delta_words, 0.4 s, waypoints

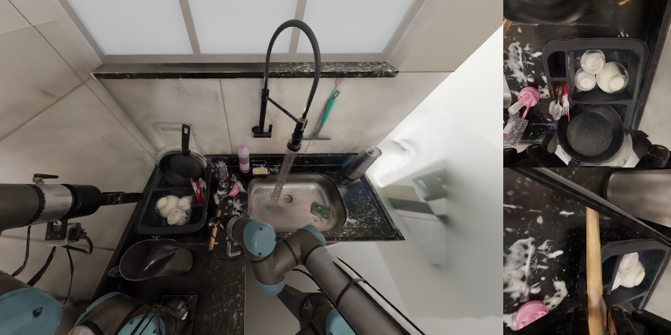R -144 616 167, -55 75 36, -83 -50 -23, 19. L -403 429 188, -1 89 46, -100 0 -2, 88. Camera 853, 0 82 58, 100 0 0

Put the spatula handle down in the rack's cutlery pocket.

R left 49 up 45 away 33 tipaway 32 ccw 21 tipleft 7 close 19
